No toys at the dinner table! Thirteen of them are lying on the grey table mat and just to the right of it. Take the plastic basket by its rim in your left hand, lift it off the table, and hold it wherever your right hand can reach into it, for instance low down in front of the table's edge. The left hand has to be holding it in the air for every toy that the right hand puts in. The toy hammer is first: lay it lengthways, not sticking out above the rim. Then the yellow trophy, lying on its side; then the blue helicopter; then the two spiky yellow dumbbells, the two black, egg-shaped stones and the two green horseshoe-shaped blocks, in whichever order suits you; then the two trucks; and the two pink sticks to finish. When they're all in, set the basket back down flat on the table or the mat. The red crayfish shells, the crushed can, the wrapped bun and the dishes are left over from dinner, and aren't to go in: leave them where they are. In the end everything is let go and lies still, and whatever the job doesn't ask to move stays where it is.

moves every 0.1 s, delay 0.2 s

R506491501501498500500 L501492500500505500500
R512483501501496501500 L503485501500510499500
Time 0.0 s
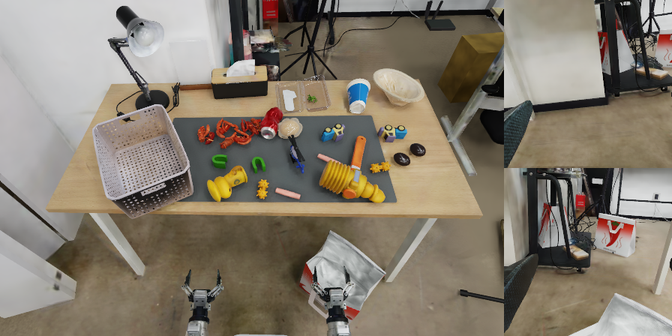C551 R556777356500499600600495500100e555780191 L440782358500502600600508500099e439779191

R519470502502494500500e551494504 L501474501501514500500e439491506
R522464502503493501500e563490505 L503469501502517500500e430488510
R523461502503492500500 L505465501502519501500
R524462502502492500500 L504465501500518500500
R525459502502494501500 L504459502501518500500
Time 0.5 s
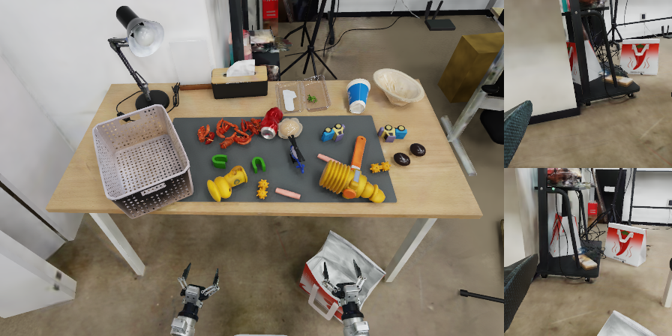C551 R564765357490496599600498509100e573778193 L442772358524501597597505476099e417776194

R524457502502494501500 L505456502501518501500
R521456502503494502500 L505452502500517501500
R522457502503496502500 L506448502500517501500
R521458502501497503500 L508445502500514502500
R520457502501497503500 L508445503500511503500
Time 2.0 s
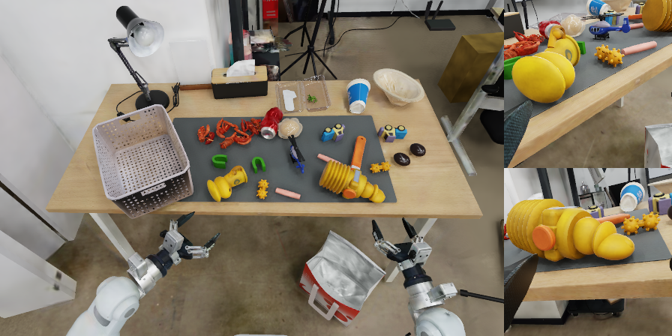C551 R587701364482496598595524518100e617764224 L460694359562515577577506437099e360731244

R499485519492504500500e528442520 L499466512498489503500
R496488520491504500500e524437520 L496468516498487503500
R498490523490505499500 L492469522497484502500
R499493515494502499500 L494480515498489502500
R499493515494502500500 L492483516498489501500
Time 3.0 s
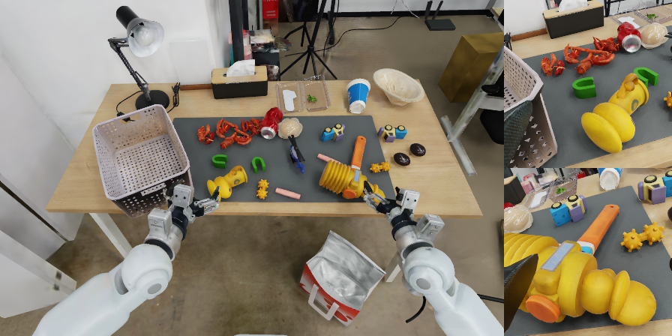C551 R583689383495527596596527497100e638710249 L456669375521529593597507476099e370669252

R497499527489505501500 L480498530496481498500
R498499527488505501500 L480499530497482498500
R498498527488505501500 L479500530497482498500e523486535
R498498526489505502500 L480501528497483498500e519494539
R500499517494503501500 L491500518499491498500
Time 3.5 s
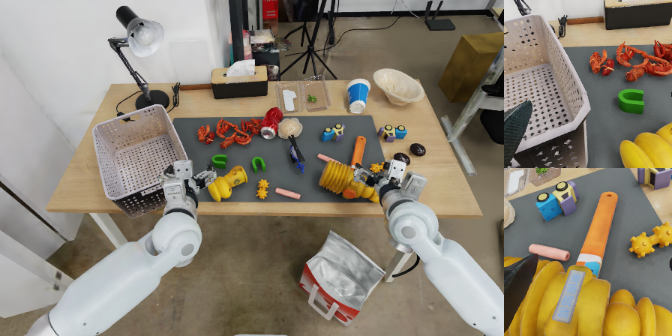C551 R580688396502547588595526484100e631682263 L446667390489535593599504510099e387648258

R501499513495503501500 L492499515500492498500
R499500512494503502500 L489500515499490498500e511500524
R498499513495502501500e490495520 L490501515498491499500e509503527
R500499510496502501500e494502518 L493500513499493498500
R498500506 L495499511500494498500
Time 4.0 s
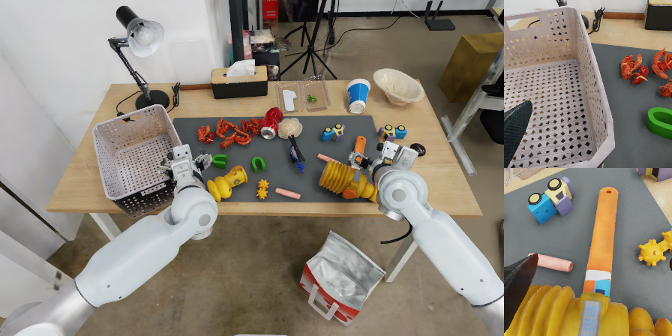C551 R578687405505559581593526475100e622670272 L438668399470538587595502532099e395646273

R498499503 L495500508500495499500
L495500507500496499500e502505514
R499501501 L495501507500496499500e501507515
Re502508508 L496501507500496499500
R499501501e502510510 L496499506500496500500
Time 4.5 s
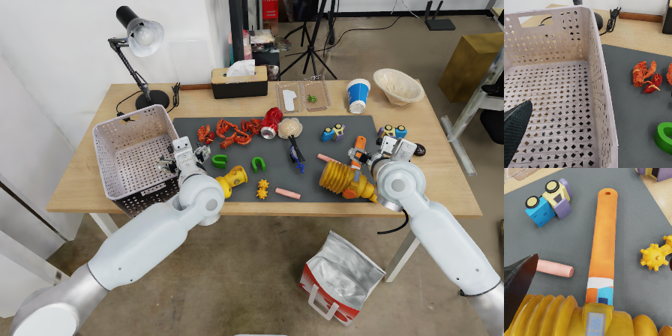C551 R578687408506562578592526472100e620670277 L435668404462540584591501541099e398646280

L498499504
L498500502
L498501501e498504505
Le498504505
hold
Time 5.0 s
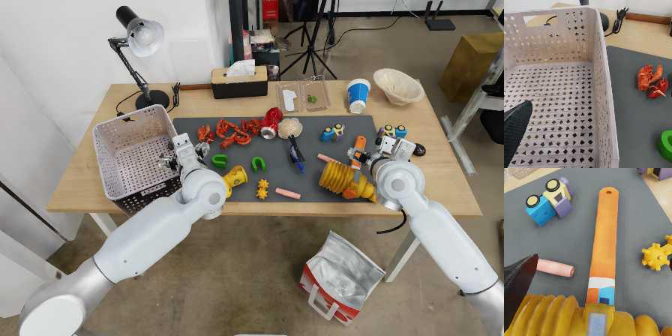C551 R578687408506562578593526473100e621672279 L433668406458540582589500545099e400647283

hold
hold
hold
hold
hold
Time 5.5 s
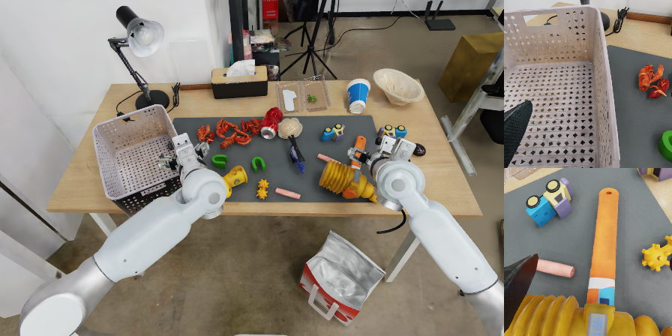C551 R578687408506562578593526472100e621673279 L433668407458540582589500546099e400648284

hold
L498512509496500499472
L495524517492500499472
L495524517493499499480
L494524517493499499470
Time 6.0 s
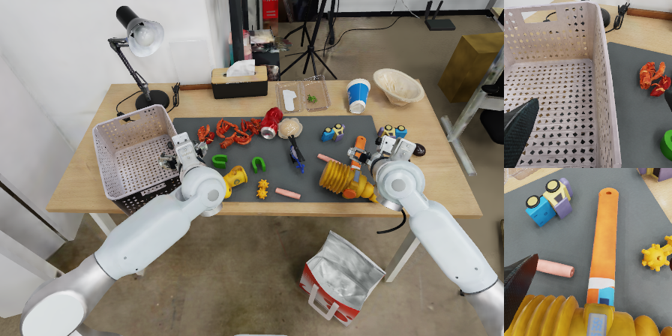C551 R578687408506562578593526472100e621673279 L433671409458543580589501545083e400649286

L495528519492500499473e502514522
L494528518492500499482e500516523
L495523514494500498494
L494518512495499499500
L498511507497500499460
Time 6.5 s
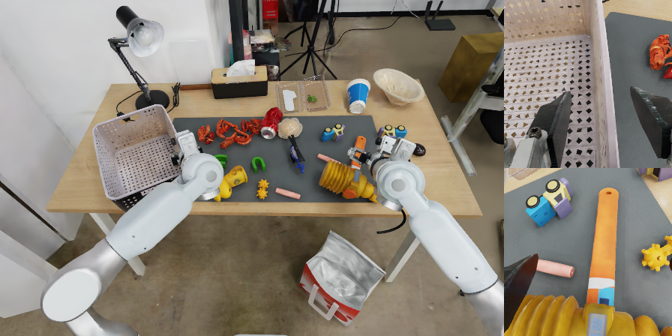C551 R578687408506562578593526472100e621673279 L430684417459553574589506545046e401654295

L501504502499500500460
L501501500500500500468
L501501500500500500488
hold
hold
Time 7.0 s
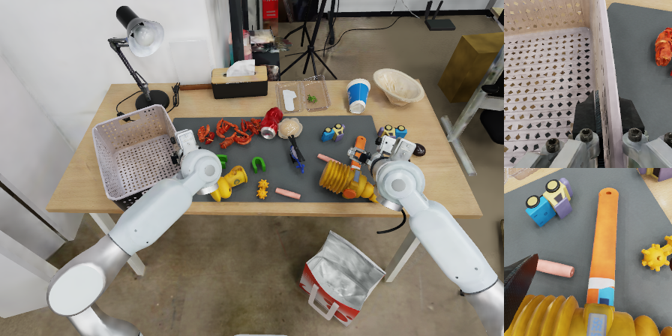C551 R578687408506562578593526472100e621673279 L428688420459557571589507546004e402655297

hold
L504484494
L507467487501500501497
L505470492e501496496
L502486498
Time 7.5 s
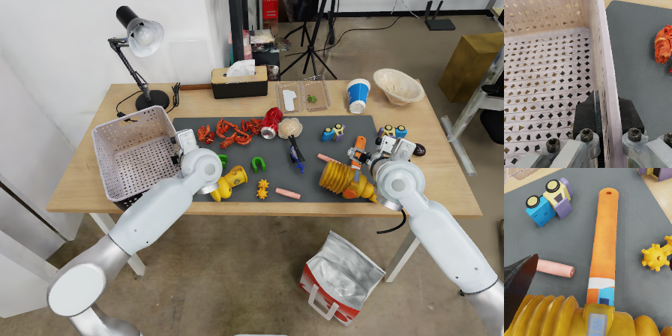C551 R578687408506562578593526472100e621673279 L429685418459557571589508546003e402654297

L499497500
L499496500
L499496500
L499496500
L499497500
L499498500
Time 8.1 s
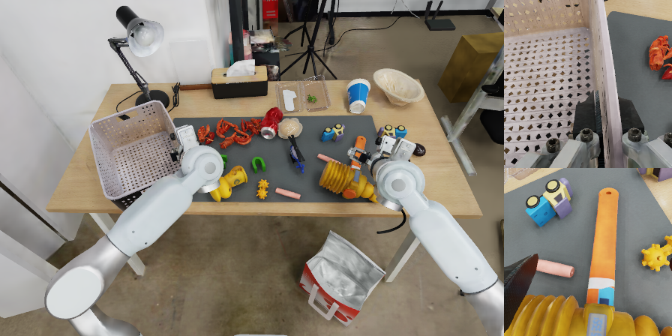C551 R578687408506562578593526472100e621673279 L430680417458556572589507546003e402654296

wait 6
L498500493500506500497
L495500486500511500497
L494500478500515500497
L498501474500518500497
L498500469500519500497
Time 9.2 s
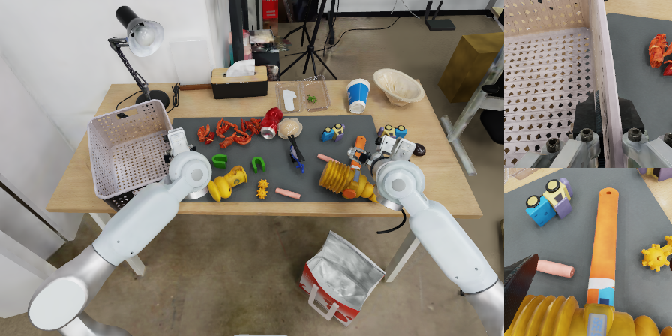C551 R578687408506562578593526472100e621673279 L428679413466556576593507536003e394656290

L499499467500520500497
L501496466500519500497e477501444
L501495465500518500497e512455409
L498492463500515502497
L492490459500513502497e555444402
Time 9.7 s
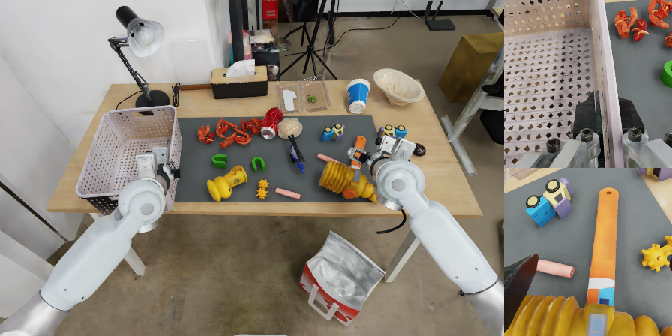C551 R578687408506562578593526472100e621673279 L428678398495556583600506502003e379661267

L489488458500512501497e553462417
L492488460500510500497e544478435
L496488464500508500497
L502489468500508500497
L505488469500507499497
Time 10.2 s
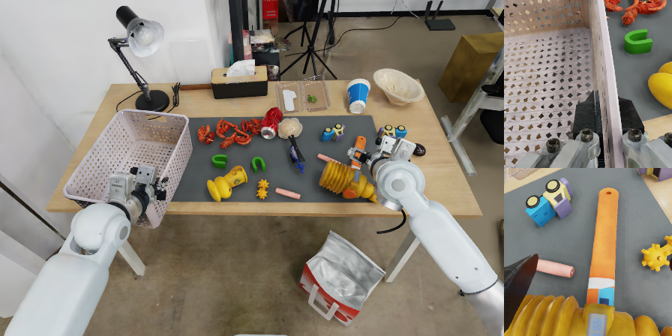C551 R578687408506562578593526472100e621673279 L429673380514556581597508478003e399641230

L507487469501506499497
L507487470501505500497e530498471
L509488470500505500497e535497473
L509486470500505500497
L508486471501504500497
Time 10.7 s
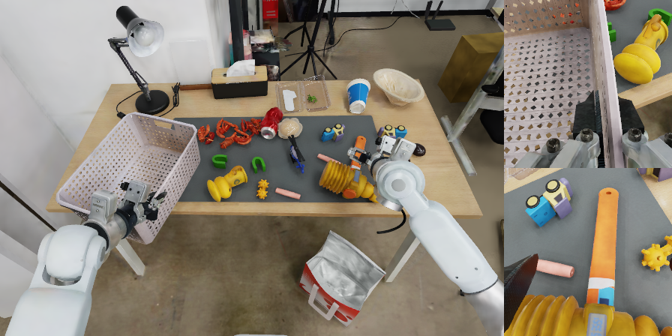C551 R578687408506562578593526472100e621673279 L433667363525557579593508465003e412640213

L509486471501505500497e528503478
L511487470500506500497e528503480
L509487472500505499497
L511486471501506499497
L513488469501508500497e509510483
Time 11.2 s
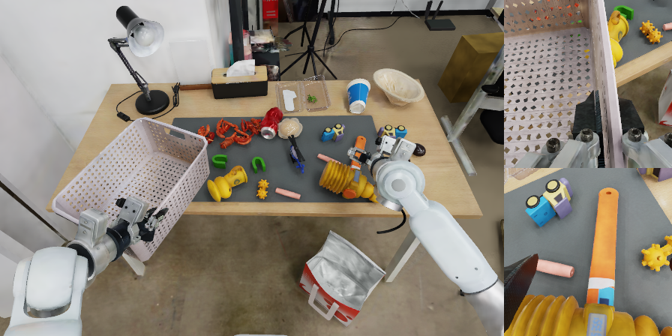C551 R578687408506562578593526472100e621673279 L438662349531557576590508456003e424641203

L513489470501508500497
L513493471501510499497
L517496469501513499497e499509488
L518497472501513499497e505506491
L516503475500513500497
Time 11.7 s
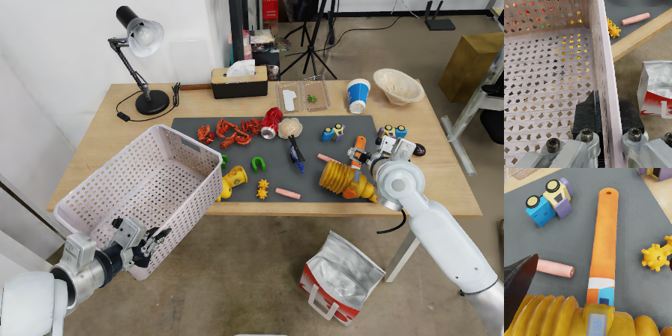C551 R578687408506562578593526472100e621673279 L446657331544557569581509442003e424647194

L517506474500515499497
L521510475500518499497
L522514477500519499497
L522519479500519499497
L522521481500520499497
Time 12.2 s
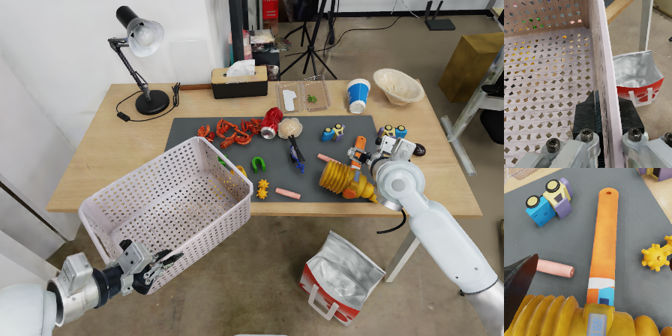C551 R578687408506562578593526472100e621673279 L454659319559557557564509424003e420651192

L523523483500519499497
L524525485499517499497
L525526486499516500497
L525527488499514500497e469508516
L524526489499513499497e466511518
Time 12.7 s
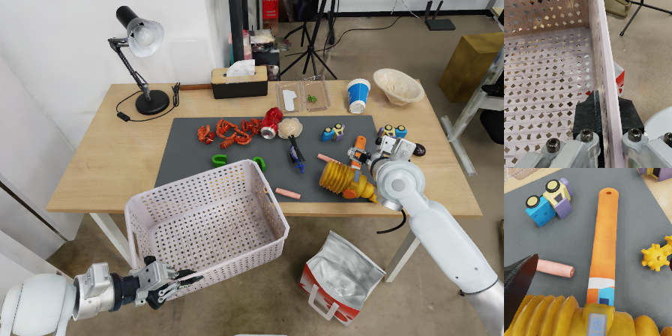C551 R578687408506562578593526472100e621673279 L466672309576557533533510406003e405655197

L525526489499512499497
L525527492499510500497
L525526492499509500497e479505519
L525526493499508499497e476507520
L525527494499507499497
